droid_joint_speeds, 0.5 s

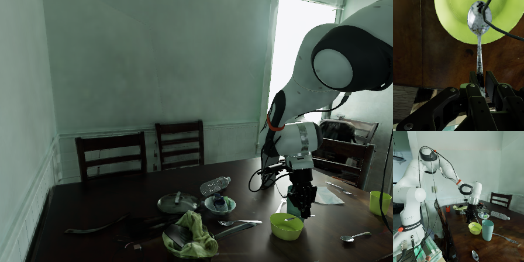R joints 36 32 -69 -134 32 125 141, 262 345 122, -8 -26 -96, 95 -31 1, 17. Camera -563 163 573, 75 62 -22, 64 -77 2

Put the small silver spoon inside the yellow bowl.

[0.02, 0.03, -0.02, 0.01, 0.03, -0.02, -0.02, 1.00]
